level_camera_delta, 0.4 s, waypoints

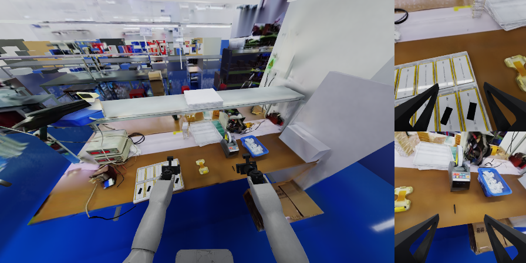R 341 727 448, 6 60 80, 99 -16 5, 89. L -203 813 470, -8 70 71, 100 4 8, 89. Base. Camera 949, 0 67 74, 100 0 0

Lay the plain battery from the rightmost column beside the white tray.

R500500500500500500501 L500546529491486495500
